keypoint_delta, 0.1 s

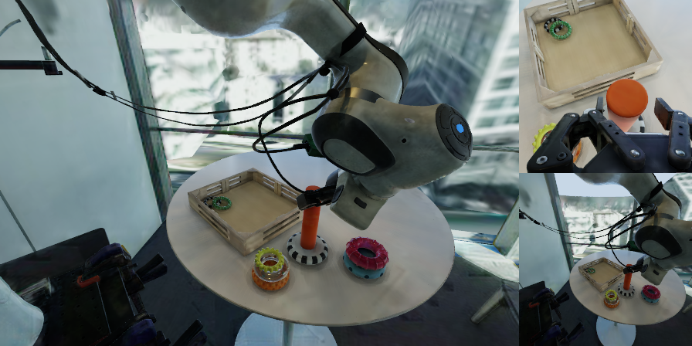R 130 337 486, -27 72 64, 94 4 35, 66. Camera 489, 0 47 88, 100 0 0

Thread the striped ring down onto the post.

R507507502484501498525495513
